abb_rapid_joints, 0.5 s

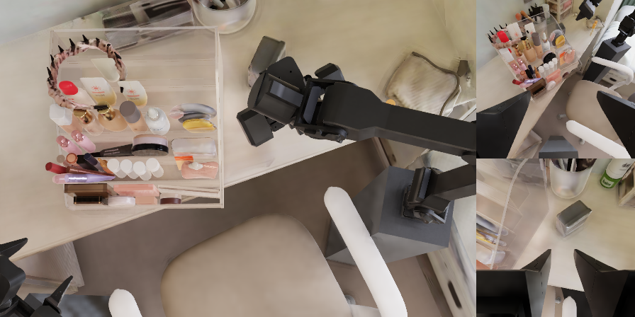R joints -5 82 70 -54 23 37, 251 -183 188, 54 6 -84, 17 -99 3, 29. L joints 2 34 64 -69 3 2, 94 258 292, 42 -65 -63, -84 -54 0, 86. Camera -53 5 1179, 22 -8 -97, -34 -94 0
T_ROB_R: MoveAbsJ [-5.4,81.5,70.1,-54.5,22.9,37.2], vmax, fine, tool0;
T_ROB_R: g_MoveTo 29.3;
T_ROB_L: MoveAbsJ [1.6,34.2,64.0,-69.0,2.5,2.2], vmax, fine, tool0;
T_ROB_L: g_MoveTo 86.0;

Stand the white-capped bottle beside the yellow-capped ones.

T_ROB_R: MoveAbsJ [10.9,108.5,93.5,-42.7,21.9,20.8], vmax, fine, tool0;
T_ROB_R: g_MoveTo 29.7;
T_ROB_L: MoveAbsJ [2.3,35.5,64.4,-69.5,3.3,2.8], vmax, fine, tool0;
